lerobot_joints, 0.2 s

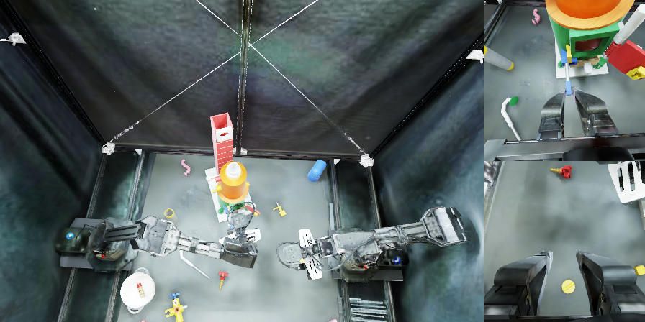R joints 10 -35 45 2 49 -2, -54 -196 183, -10 47 -88, 98 20 0, 28. L joints -7 41 -24 37 97 -118, 70 11 84, 64 28 -71, 32 -94 -9, 10. Camera -207 7 1226, 44 -2 -90, 4 -100 4
{"right_j1.pos": 9.7, "right_j2.pos": -34.5, "right_j3.pos": 45.2, "right_j4.pos": 1.5, "right_j5.pos": 49.2, "right_j6.pos": -1.6, "right_grip.pos": 45, "left_j1.pos": -6.8, "left_j2.pos": 41.0, "left_j3.pos": -23.7, "left_j4.pos": 37.3, "left_j5.pos": 96.6, "left_j6.pos": -118.0, "left_grip.pos": 16}

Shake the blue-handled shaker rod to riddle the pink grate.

{"right_j1.pos": 9.7, "right_j2.pos": -34.5, "right_j3.pos": 45.2, "right_j4.pos": 1.6, "right_j5.pos": 49.2, "right_j6.pos": -1.6, "right_grip.pos": 47, "left_j1.pos": -6.4, "left_j2.pos": 40.9, "left_j3.pos": -23.7, "left_j4.pos": 37.3, "left_j5.pos": 96.9, "left_j6.pos": -117.5, "left_grip.pos": 13}
